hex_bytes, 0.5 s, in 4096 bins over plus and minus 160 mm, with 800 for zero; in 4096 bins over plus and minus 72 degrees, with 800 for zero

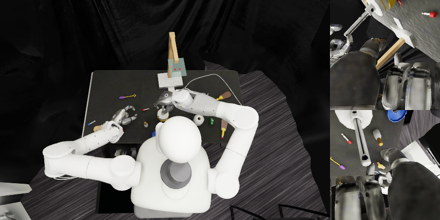R -21 1056 391, -19 97 -17, 72 2 -69, 27, tips -41 -83 199, -38 -115 199, -17 -80 100, 3 -81 93, 21 -87 83. L -188 1113 392, 77 56 31, -41 6 91, 30, tips -35 83 198, -34 122 198, -13 80 100, 8 81 93, 26 87 83. Camera 1275, 1 94 35, 100 -1 0

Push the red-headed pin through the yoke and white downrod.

800800800800800800ADE800800800800800800800800800800800800800800800B07A04C7E85AA6D853A93800800800800800800800800800800800800800800800
